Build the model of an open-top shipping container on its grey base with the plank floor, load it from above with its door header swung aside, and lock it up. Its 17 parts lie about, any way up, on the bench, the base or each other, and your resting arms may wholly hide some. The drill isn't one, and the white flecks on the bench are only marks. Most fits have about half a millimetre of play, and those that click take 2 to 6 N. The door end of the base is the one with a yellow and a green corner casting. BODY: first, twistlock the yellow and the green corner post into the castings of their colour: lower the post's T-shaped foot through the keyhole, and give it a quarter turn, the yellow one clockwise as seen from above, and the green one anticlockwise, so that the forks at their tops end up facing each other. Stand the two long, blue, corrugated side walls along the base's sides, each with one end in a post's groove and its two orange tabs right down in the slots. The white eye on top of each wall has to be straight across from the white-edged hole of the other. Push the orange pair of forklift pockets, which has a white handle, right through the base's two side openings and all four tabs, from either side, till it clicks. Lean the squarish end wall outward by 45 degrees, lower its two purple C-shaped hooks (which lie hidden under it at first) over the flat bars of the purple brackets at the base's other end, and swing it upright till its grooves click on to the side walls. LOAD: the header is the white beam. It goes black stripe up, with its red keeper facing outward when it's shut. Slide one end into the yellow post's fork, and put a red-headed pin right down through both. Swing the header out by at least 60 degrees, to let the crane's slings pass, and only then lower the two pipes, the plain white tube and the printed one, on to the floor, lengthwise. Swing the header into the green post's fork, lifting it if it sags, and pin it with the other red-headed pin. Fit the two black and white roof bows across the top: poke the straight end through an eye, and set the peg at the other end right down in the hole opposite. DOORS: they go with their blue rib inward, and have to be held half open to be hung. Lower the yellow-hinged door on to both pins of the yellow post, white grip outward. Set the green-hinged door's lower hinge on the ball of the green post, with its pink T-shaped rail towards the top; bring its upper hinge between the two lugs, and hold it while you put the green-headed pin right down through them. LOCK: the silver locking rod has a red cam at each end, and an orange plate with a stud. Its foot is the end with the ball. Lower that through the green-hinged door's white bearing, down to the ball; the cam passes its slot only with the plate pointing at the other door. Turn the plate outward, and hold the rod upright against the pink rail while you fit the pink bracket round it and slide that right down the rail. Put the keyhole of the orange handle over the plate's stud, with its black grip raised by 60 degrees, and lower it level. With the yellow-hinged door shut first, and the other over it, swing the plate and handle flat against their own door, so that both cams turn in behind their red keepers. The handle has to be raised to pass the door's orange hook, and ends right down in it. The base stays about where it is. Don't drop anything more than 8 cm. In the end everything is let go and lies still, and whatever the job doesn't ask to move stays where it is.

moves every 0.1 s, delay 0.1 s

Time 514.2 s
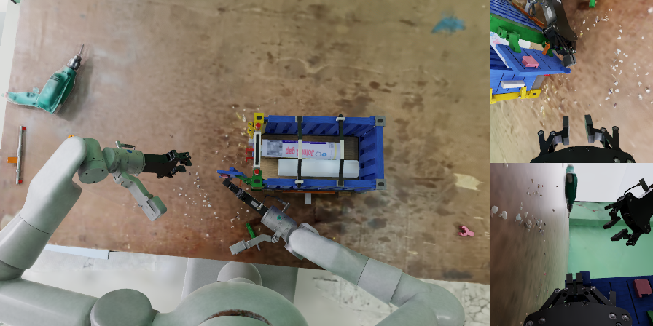C583 R488774269421513560484401500004e609737196 L466757278566575504438558447021e378703211

R502505499500500490497
R501501499500499494497
R500496499
R499494499
R499494499
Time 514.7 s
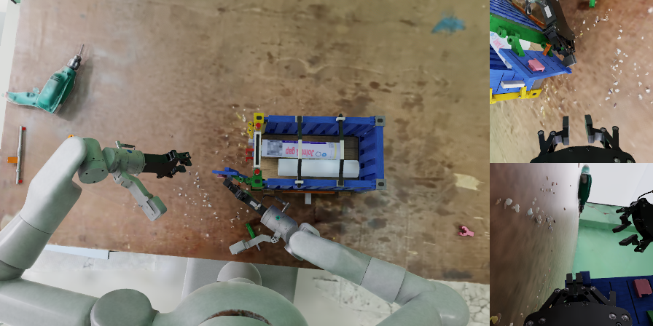C583 R488774269421518559478403500004e610735197 L466757278566575504438558447021e378703211

R500495500
R500495501
R500494501
R500494501
R501496501
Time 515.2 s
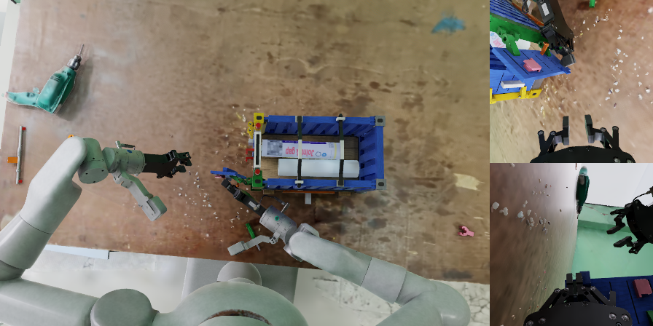C583 R488771268421518559478403500004e610735198 L466757278566575504438558447021e378703211

R501498501
hold
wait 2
R496486498505499501497
R491472495509497502497
R488465492511496503497
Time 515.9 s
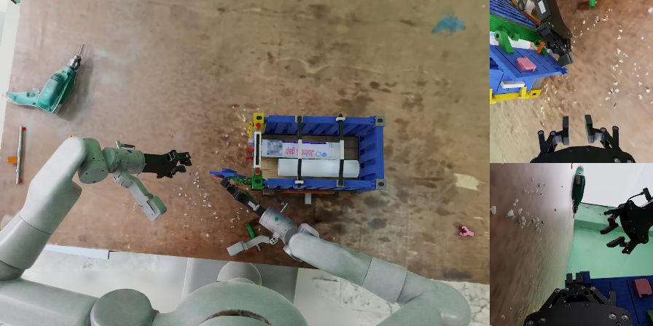C583 R485764267419512558480402491004e610734198 L466757278566575504438558447021e378703211

R493478495507498501497
R494478495507498501497
R493471494510498502497
R491464493512497503497
R493464493512498502497
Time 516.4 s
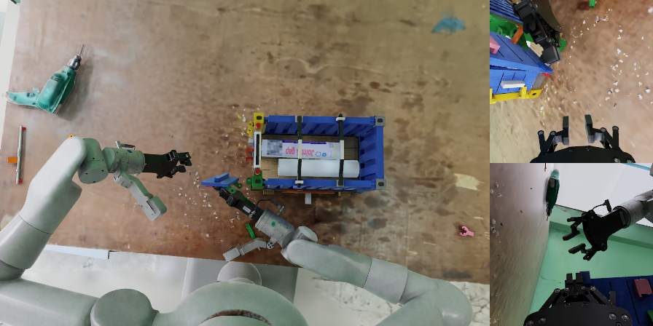C583 R482751265417501556483404476004e611733199 L466757278566575504438558447021e378703211

R494463494512499502497
R495463494512499502497e500501499
R498463496512499502497e500501498
R499463497511500502497
R500463498512501502497
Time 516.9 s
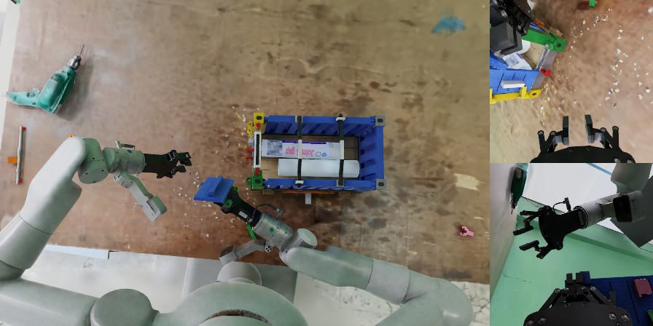C583 R480730262417484554487412454004e611732200 L466757278566575504438558447021e378703211

R503462502512503502497
R506463506511504501497
R507463507511504501497
R510467513510506501497
R513471518508507501497
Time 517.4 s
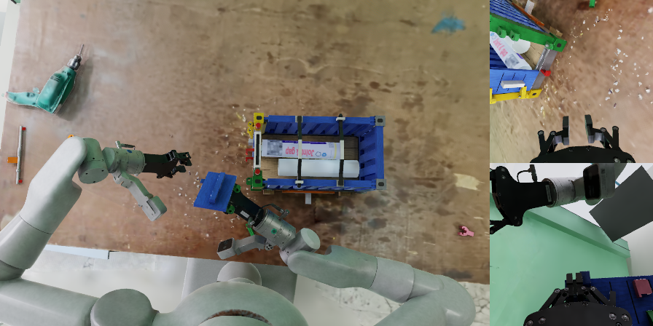C583 R483714266421473556485421441004e611730202 L466757278566575504438558447021e378703211

R513472520507508500497
R515476523504508500497
R517479526502508500497
R519482528502509499497e499500502
R520486530500510499497e499501501 L510498491501500503500
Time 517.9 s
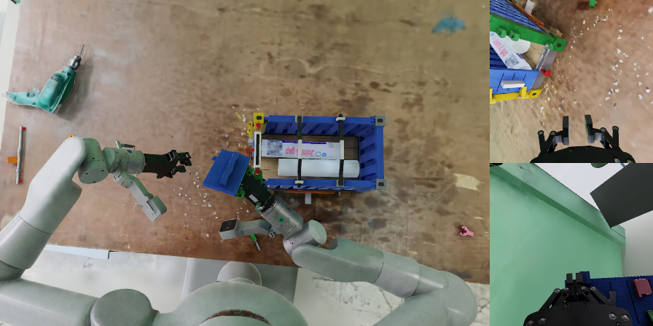C583 R491703278430470565476425439004e612728204 L466757278566575504438558447021e378703211

R520490529498510500497 L520496482501501506500
R520491529498509500497 L526495476501503506500
R521491530497509500497 L525498476499503506500
R522493530496509500497 L523502474497502506500
R522493529496509500497 L523504473496501506500
